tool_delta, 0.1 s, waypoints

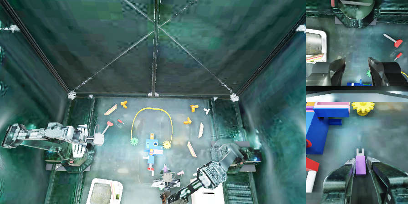R 100 1215 138, 0 50 87, 100 -1 0, 15. L -314 955 229, 8 100 1, -1 -1 100, 40. Camera 1231, 2 90 44, 100 -2 0

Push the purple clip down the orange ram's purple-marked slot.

R523502490499499501485 L500501500500500500501
